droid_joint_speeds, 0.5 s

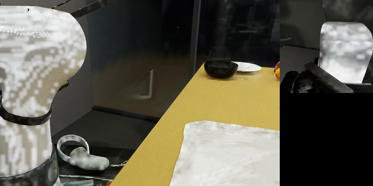R joints 98 -3 31 -166 85 169 -122, 289 186 1, 9 31 -95, -98 21 -3, 88. Camera -327 -229 344, 93 5 -35, 5 -100 0

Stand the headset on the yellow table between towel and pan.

[0.03, 0.13, 0.01, 0.06, -0.05, 0.11, 0.07, 0.00]
